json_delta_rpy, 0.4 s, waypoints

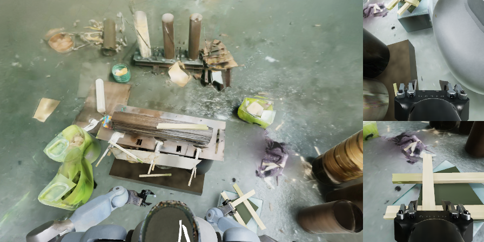R 238 -376 219, 32 -56 -76, -87 -50 0, 55. L 245 168 343, 11 -48 -87, -92 29 -27, 56. Camera 31 -25 1736, 49 1 -87, 2 -100 0

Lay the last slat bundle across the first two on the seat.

{"right": {"position": {"x": 100.3, "y": -15.6, "z": 99.2}, "rotation": {"roll": 2.8, "pitch": -1.1, "yaw": 25.2}, "grip": 0.54}}
